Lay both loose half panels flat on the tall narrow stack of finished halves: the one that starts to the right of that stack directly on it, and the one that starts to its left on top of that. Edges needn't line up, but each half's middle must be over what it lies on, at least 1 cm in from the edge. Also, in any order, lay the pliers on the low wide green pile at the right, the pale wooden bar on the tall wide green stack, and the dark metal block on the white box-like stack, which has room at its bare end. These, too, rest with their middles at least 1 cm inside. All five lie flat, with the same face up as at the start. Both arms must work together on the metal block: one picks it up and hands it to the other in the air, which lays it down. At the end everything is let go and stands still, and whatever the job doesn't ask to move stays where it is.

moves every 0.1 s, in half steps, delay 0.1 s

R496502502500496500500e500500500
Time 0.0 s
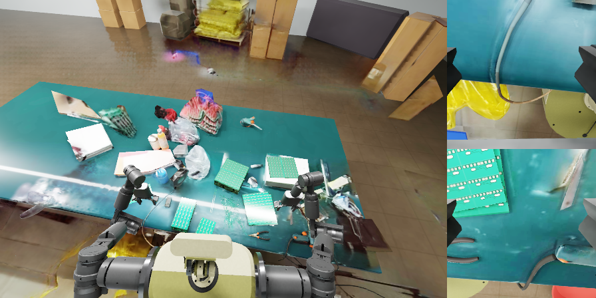C551 R598781355502600498600498494079e619742312 L387783366500600493600500496078e368747329

R487500510504484498500e500496503 L500498503
R470506511505466497500e497496503 L500498503
R453514509507450495500e496496505
R438518505507438495500e496496505
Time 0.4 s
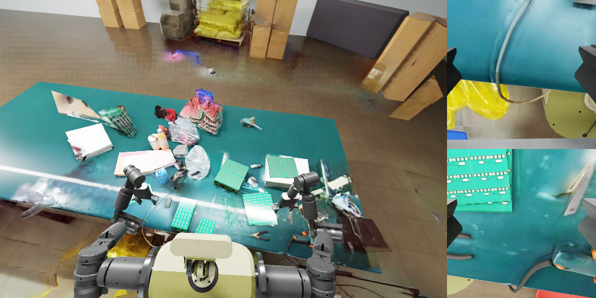C551 R592784354504600499598496517079e619742312 L387783366500600493600500496078e368747329

R426524494505428494500e496494505
R419530481504422495500e497494503
R418534467503418497500e500494503
R420536452498418499500e500492503
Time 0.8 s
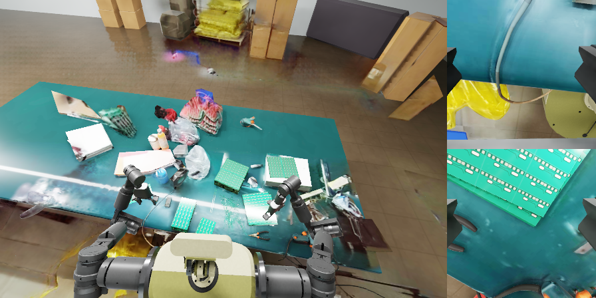C551 R576791349506600504572493569079e618742313 L387783366500600493600500496078e368747329

R424536441496422499500e500490506
R435534434494428500500e500490506
R448530432493436502500e502490504
R462524436493446502500e502492504
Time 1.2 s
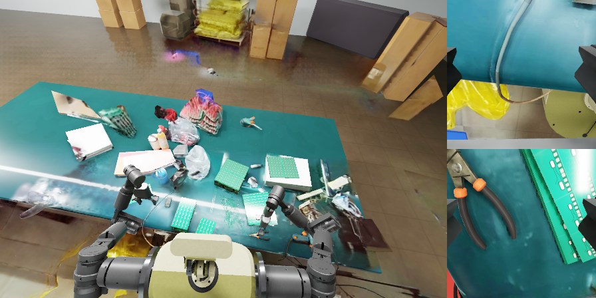C551 R562800333504600501525498597079e619741313 L387783366500600493600500496078e368747329

R475516452496462502500e502492504
R485508474499478502500e499494504
R494500498500492500500e499496504
R497496510
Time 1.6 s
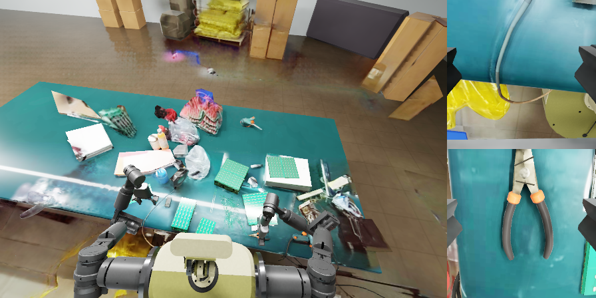C551 R559802325504600498506501600079e619740313 L387783366500600493600500496078e368747329

R497496510
R498496509
R499496510
R499496510
R498496511
R498496511
R498496509
R498496509
R499496510
R498496511
R498494511
R499494510
R499496510
R497496510
R498496509
R499496510
R498496511
R497496510
R499496510
R499496510
R497496510
R499496510
R499494510
R498494511
R497506516503496503479
R497516521506492502479
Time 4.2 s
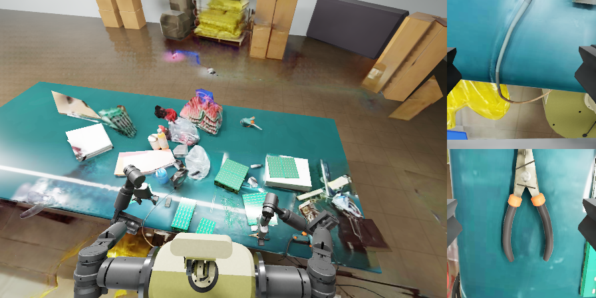C551 R558803326503600499503501600075e619740313 L387783366500600493600500496078e368747329

R497522519504496501484
R500524513
R501524511e516488500
R499514510e513480506
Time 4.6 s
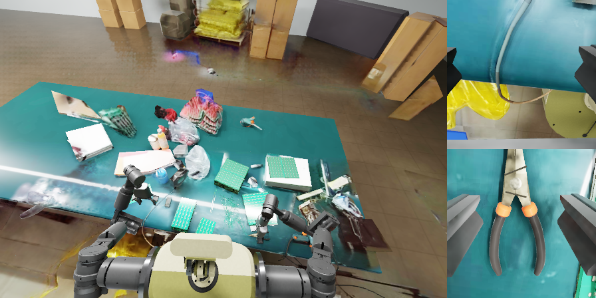C551 R558809326503600499501501600056e620740312 L387783366500600493600500496078e368747329

R500504513
R498504511
R498500511502502501460
R498496511502502501460
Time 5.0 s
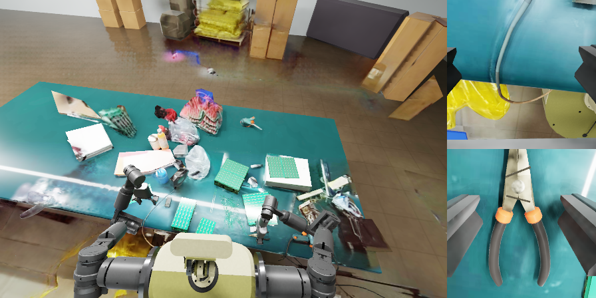C551 R558810327503600499501500600046e621739312 L387783366500600493600500496078e368747329

R498496511504502501460
R499496510504500501468
R499496510502500501468e503490505
R498496511502502501468
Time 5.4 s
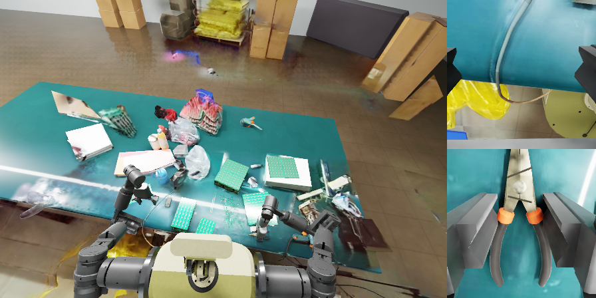C551 R558810327503600500501500600033e622739312 L387783366500600493600500496078e368747329

R498480511
R499466510
R496454539
R491448566e486454541
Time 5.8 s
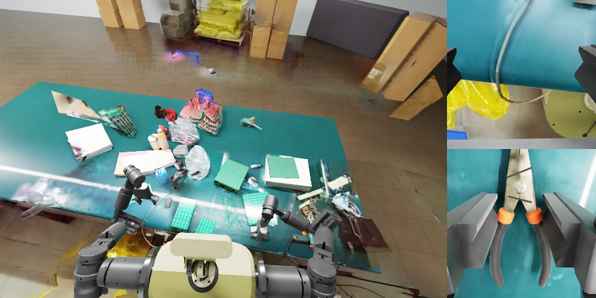C551 R559806328504600499502501600032e621736314 L387783366500600493600500496078e368747329

R491466548e492464530
R496486520
R499496507
R499494510
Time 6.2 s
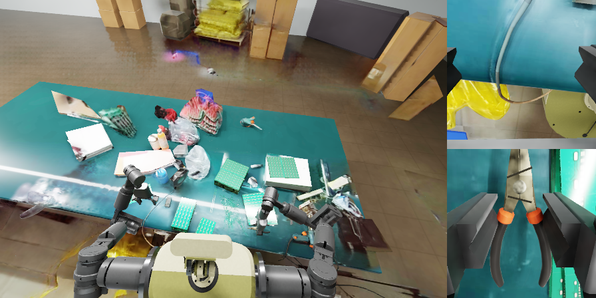C551 R557801334503600500503500600032e620732318 L387783366500600493600500496078e368747329

R498494511
R498496511
R497496510
R498494509
R499494510
R498496511
R498496511
R499494510
R498494509
R497494510
R498496511
R499496510
R499494510
R498494511
R498496511
R498496509
R498494509
R498494511
R498494511
R497496510
R498496509
R499494526e496496505
R502494565504502501490e487498510
R507494603506506500490e478498513
R515494621503508500490e472498518
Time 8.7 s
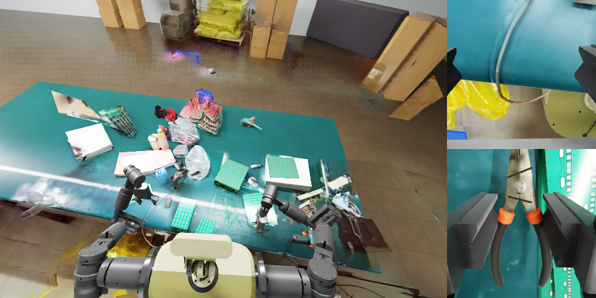C551 R559803343504600500503500600032e618732319 L387783366500600493600500496078e368747329

R522494613500508500490e472498518
R523496590500508500490e477498515
R516496558e484498510
R506494526e493498505
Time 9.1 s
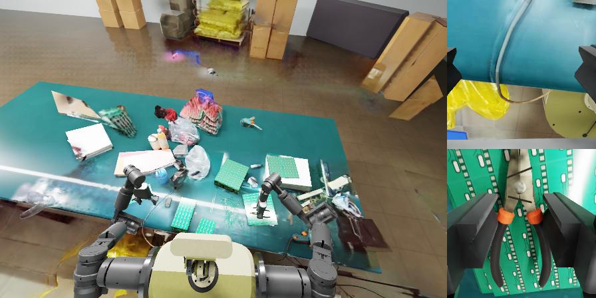C551 R563803361505600499507501600032e614733321 L387783366500600493600500496078e368747329

R500492513
R499494510
R499494510
R499494510
R501492511
R499492510
R500496506
R500496506
R500496506
R499496507
R499496507
R500498503
hold
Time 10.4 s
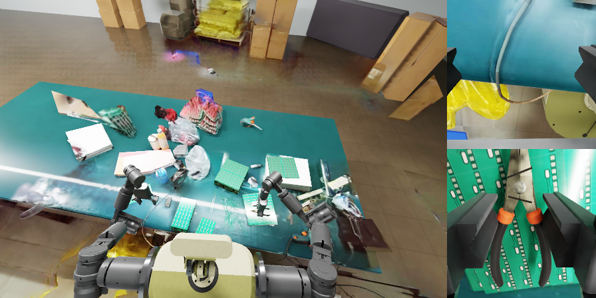C551 R563802362504600499507501600032e614732321 L387783366500600493600500496078e368747329

R499498504
R499498504
R500496503
R500496503
R499498504
R499498504
R502498504
R502498504
R500498503
R500498503
R499498504
R499496504
R505496504499502502490e502498501
R515498507e507498498
R515498507e508498497
R509498505e504498498
R502498504
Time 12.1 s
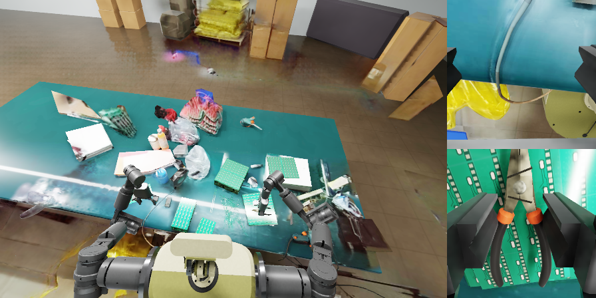C551 R565802363504600499508501600032e614732321 L387783366500600493600500496078e368747329

R499498504
R499496504
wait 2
R502512501
R502524501
R500528500
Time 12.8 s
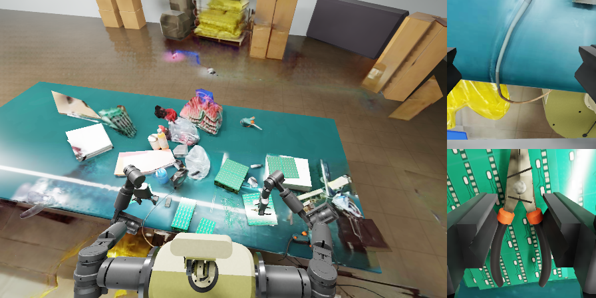C551 R565803364503600499508500600032e614733321 L387783366500600493600500496078e368747329

R500520500
R500508500500502500520
R500502500500502500520
R500500500501500498519
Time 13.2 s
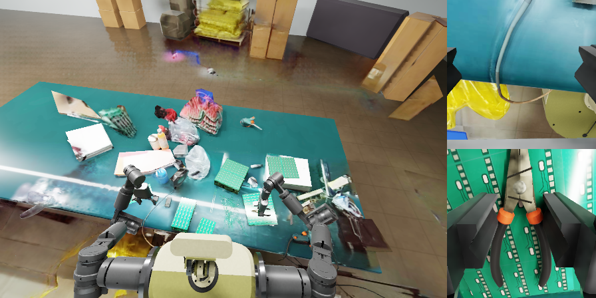C551 R565806363503600499509501600044e614734320 L387783366500600493600500496078e368747329

R500500500501500498508
hold
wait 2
R502472501
R500444500
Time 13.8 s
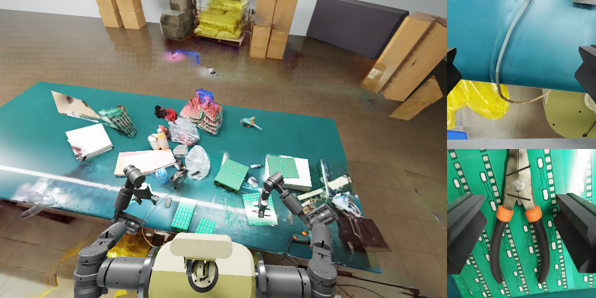C551 R566805362504600499509501600050e615732321 L387783366500600493600500496078e368747329

R521432534
R546430566
R532458546
R508488512
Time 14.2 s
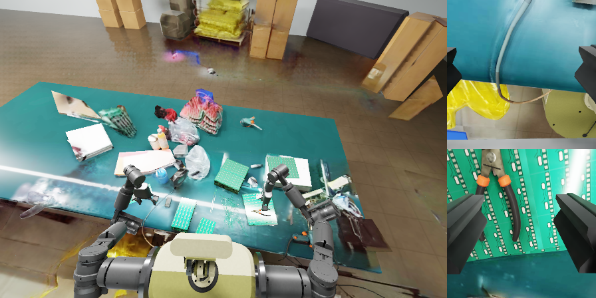C551 R571792372504600501509499600050e615726324 L387783366500600493600500496078e368747329

hold
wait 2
R526510509502496494500e508496497
R598532536508486475500e528484492
R688548566513474451500e547468485
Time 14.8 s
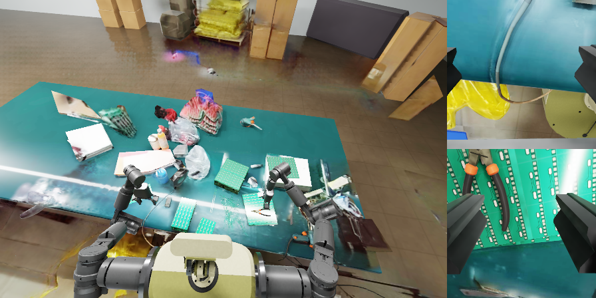C551 R579796374511599502503497600050e618723324 L387783366500600493600500496078e368747329

R757542575513464435500e559460480
R779514568507460430500e563458475
R751488549499466436500e552462476
R664482527498478459500e533474483
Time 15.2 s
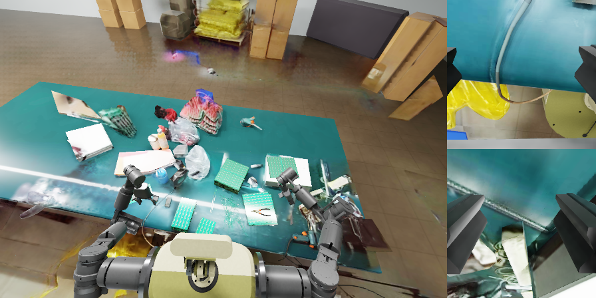C551 R633800388553583516473498596050e628717320 L387783366500600493600500496078e368747329

R566490509500492484500e515490492
R511498502
hold
hold
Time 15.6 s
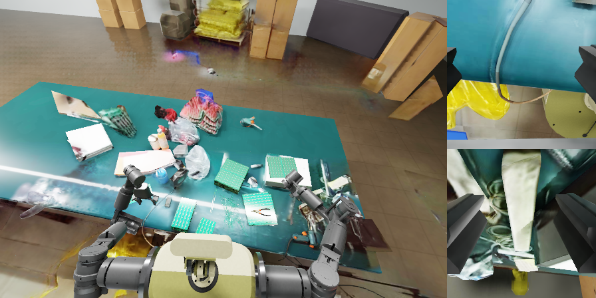C551 R643799389559579518470501595050e632715318 L387783366500600493600500496078e368747329

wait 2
R510506503500498500493
R519512506500498500493
R522516508500498500494
R519514506
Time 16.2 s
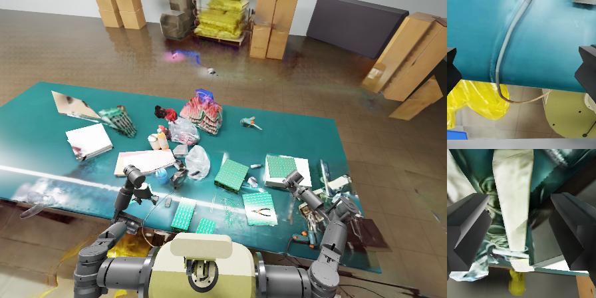C551 R645801391558579520468500595042e632715318 L387783366500600493600500496078e368747329

R517516504
R519518506
R519520506
R518520507
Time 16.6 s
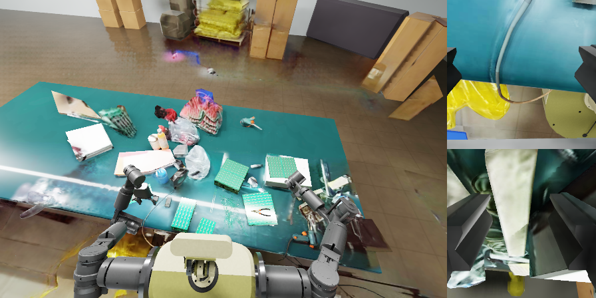C551 R648804392558579520468500595042e632716317 L387783366500600493600500496078e368747329

R510512503
R504508501
R502510501
R500506500500498500460
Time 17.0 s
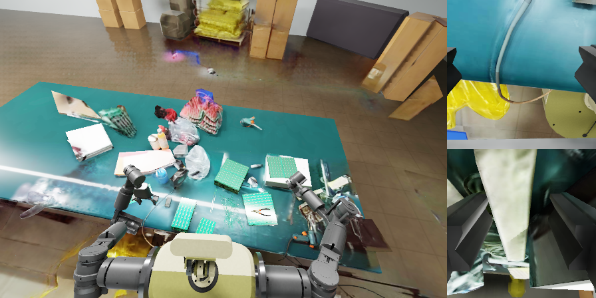C551 R650806393558579520469499595042e632717317 L387783366500600493600500496078e368747329

R500502500500498500460
R501500498498498499469
R498496496498498499472
R500496497498498499472
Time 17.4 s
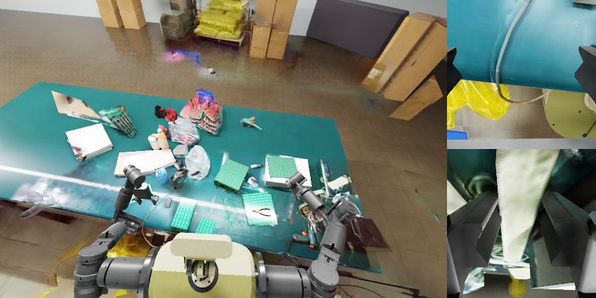C551 R649806392558579520468500595028e632717317 L387783366500600493600500496078e368747329

R500498500500500500472
R503484497
R502470494
R496446489
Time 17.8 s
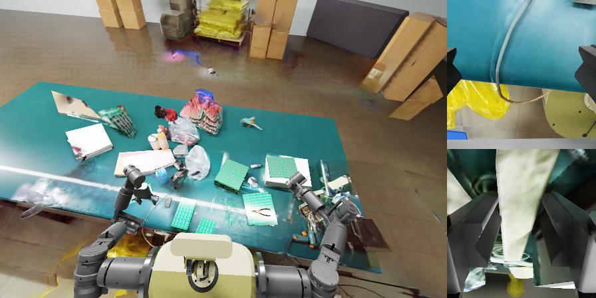C551 R649804391558579519468501595028e634715316 L387783366500600493600500496078e368747329

R487428484
R487420484
R487420484
R487420484
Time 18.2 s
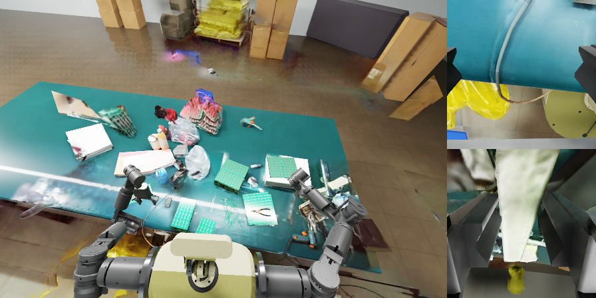C551 R647788387558579519467501594028e637709315 L387783366500600493600500496078e368747329

R487420484
R493454489
R500488497
hold
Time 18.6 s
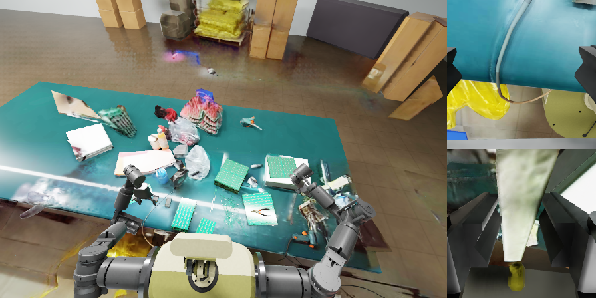C551 R645777386558579520468500595028e639703315 L387783366500600493600500496078e368747329

hold
hold
R476504516500490500490e494498508
R407512557500466503490e471496528
R316522598499436507490e441492550
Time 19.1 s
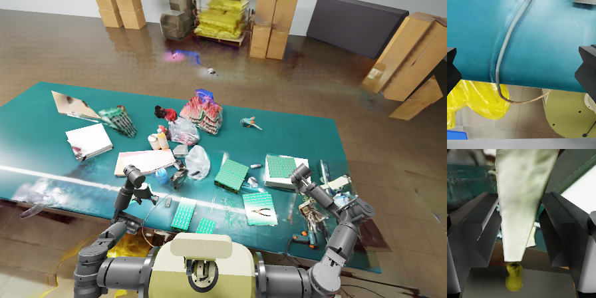C551 R638779390556579525458501591028e634703318 L387783366500600493600500496078e368747329

R234524614499412507490e414484566
R179518599502398504490e395476571
R301508548502438501490e434484541
R296506523502438501490e430480535
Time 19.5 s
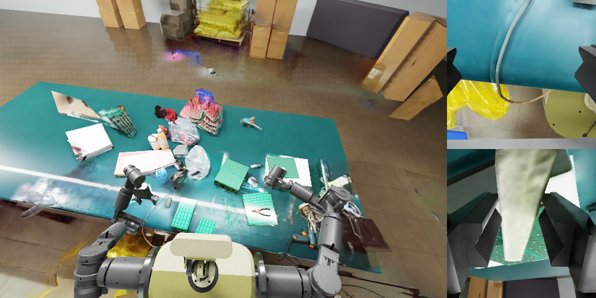C551 R583783409527582551414497550028e617699330 L387783366500600493600500496078e368747329

R224508509504412498490e401468542
R196506480504408498490e390464540
R276502464504430495490e410470525
R370502470503458497490e446480511
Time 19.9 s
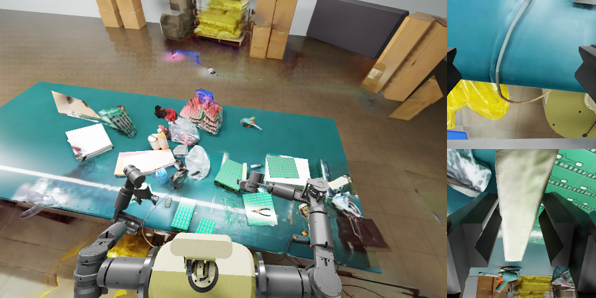C551 R530784406495580560400499493028e602695336 L387783366500600493600500496078e368747329

R451500487501484498490e480492504
R493500496
hold
hold
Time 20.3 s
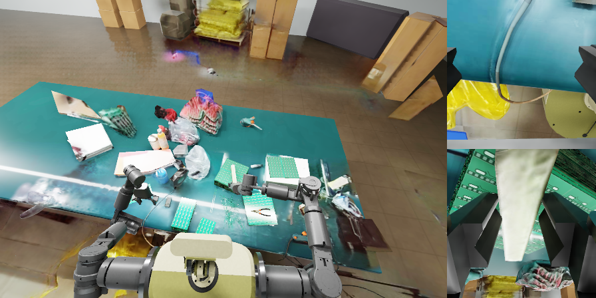C551 R524785405492580560401500487028e596693337 L387783366500600493600500496078e368747329

hold
R502512501
R502524501
R502528501
R498520499
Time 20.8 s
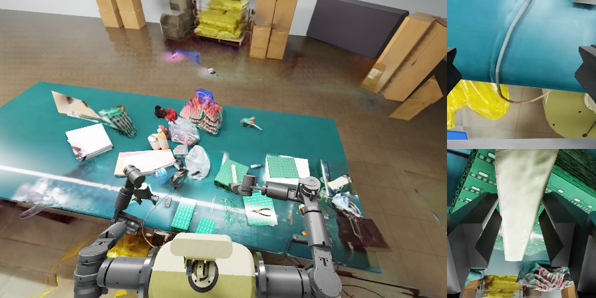C551 R525787405492579561401500487028e596694337 L387783366500600493600500496078e368747329

R498506499500500500528
R499500502500500500528
R500500500500500500527
R500500500500500500510
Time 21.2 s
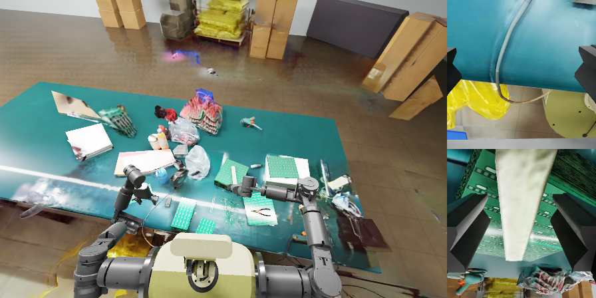C551 R525789405492579560401500487054e596696337 L387783366500600493600500496078e368747329

hold
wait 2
R500474500
R500446500
R502422476
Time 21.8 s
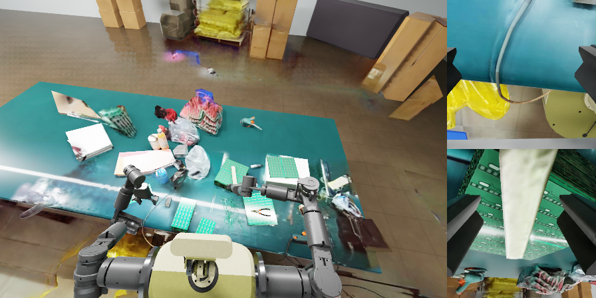C551 R525784405492580560401500487055e597692337 L387783366500600493600500496078e368747329

R508410451
R506444471
R502484494
hold
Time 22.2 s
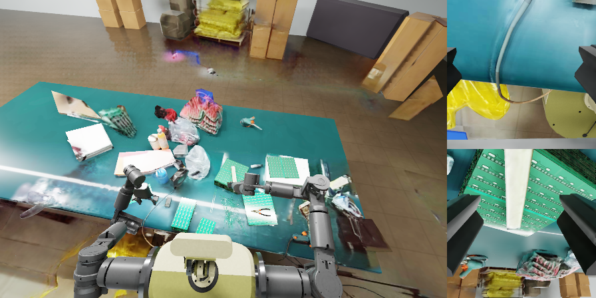C551 R525771399492579561401500486055e599684336 L387783366500600493600500496078e367747329

hold
hold
L487484510503498500500e488490505
L447444531510496495500e456460515
L398388555519492490500e417422524
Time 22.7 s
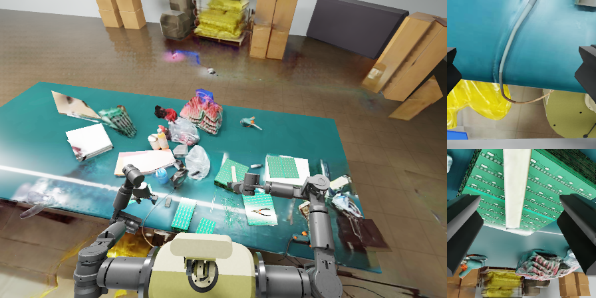C551 R525771399492579561401500486055e599684336 L383778369501600495600499497078e361741330

L364332563530488486500e388388517
L350286553542488481500e372364501
L350258527552490479500e372356475
L363252494559494480500e384364451
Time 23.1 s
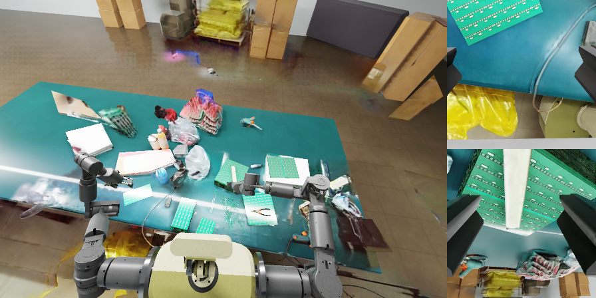C551 R525771399492579561401500486055e599684336 L352737379513596524599486502078e340719329

L388274465560498483500e406386438
L418322454552498489500e431418439
L452392464531500495500e460452458
L482458484511500499500e486480483
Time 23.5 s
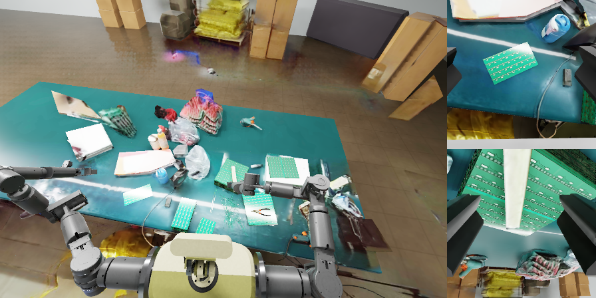C551 R525771399492579561401500486055e599684336 L334699371521580556597477497078e324700320

L498492496
hold
hold
hold
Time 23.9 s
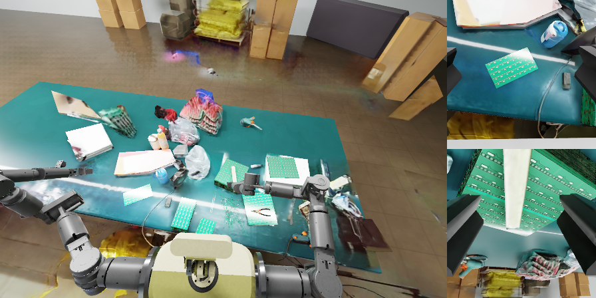C551 R525771399492579561401500486055e599684336 L334698371521580557597477497078e323698319

L502504504500502500500e500502500
L511510518499508502500e503506503
L525520532497518503500e505510507
L536530547498524506500e506514508
L546544560498530506500e509520511
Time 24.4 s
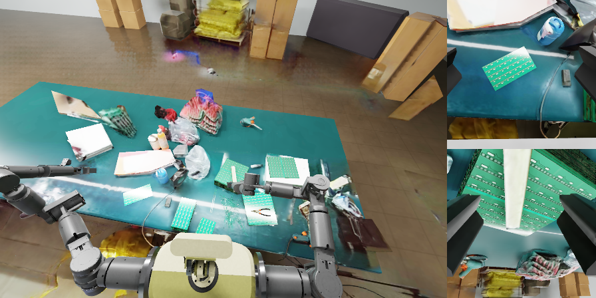C551 R525771399492579561401500486055e599684336 L339702377525581553597480485078e324700320

L556560569495534506500e512524513
L563576575495536506500e514526515
L566590577498540506500e515532513
L568608577498540506500e517534514
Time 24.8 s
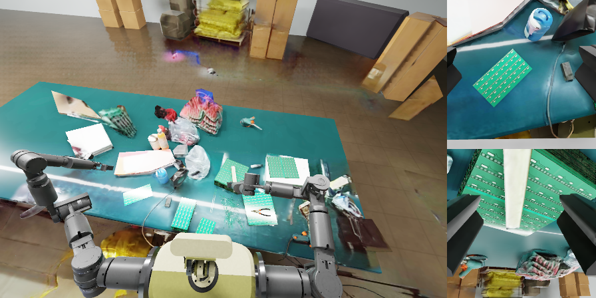C551 R525771399492579561401500486055e599684336 L351717393535583543589484458078e326706323

L570624573498540506500e518536513
L569638567499540507500e519538511
L564650557499538507500e521540510
L559658545501536508500e522542508
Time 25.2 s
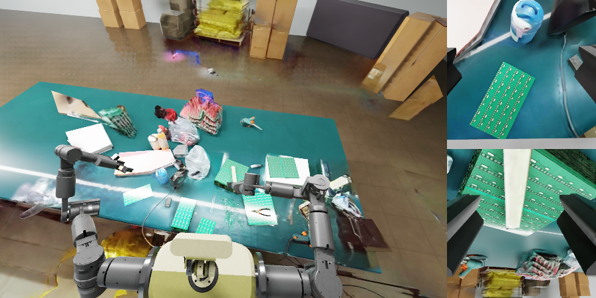C551 R525771399492579561401500486055e599684336 L366745408542585531573489433078e330713325

L554660533501534508500e522544505
L546660521502532510500e520542504
L539652510503528508500e518540500
L531640500503526508500e517536499
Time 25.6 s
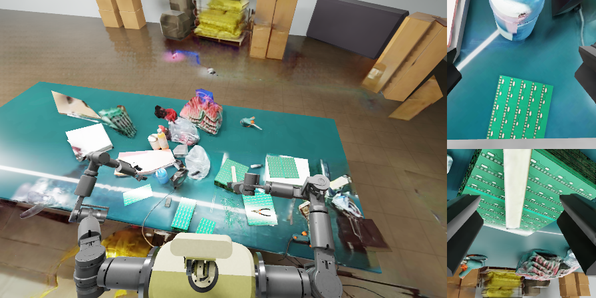C551 R525771399492579561401500486055e599684336 L376778413542588523555495417078e335721326

L524622494502522507500e516530500
L518598492502518507500e513524500
L512572492500514506500e508518499
L506542492500508503500e506510500
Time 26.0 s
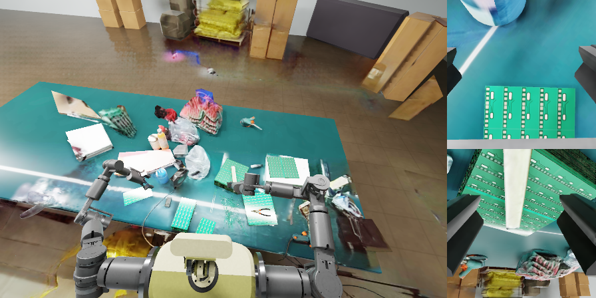C551 R525771399492579561401500486055e599684336 L379800411541589518542499409078e337727326

L503514497e500506497
hold
hold
hold
